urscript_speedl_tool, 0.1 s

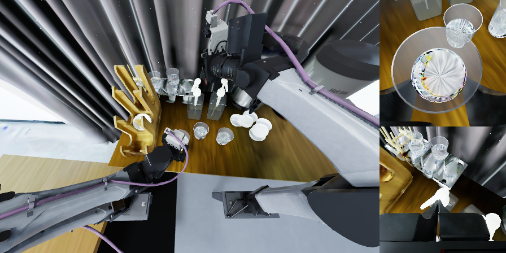R 50 262 397, -48 37 80, 86 0 52, 0. L -44 497 191, 45 38 81, 87 2 -49, 70. Camera 586, 0 86 51, 100 0 0

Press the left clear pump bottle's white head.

speedl(in_tool([-0.010, 0.000, -0.001, 0.06, -0.01, -0.01]), a=5) # right
rq_move(255) # right
speedl(in_tool([-0.134, -0.013, -0.125, 0.23, 0.01, -0.08]), a=5) # left
rq_move(102) # left
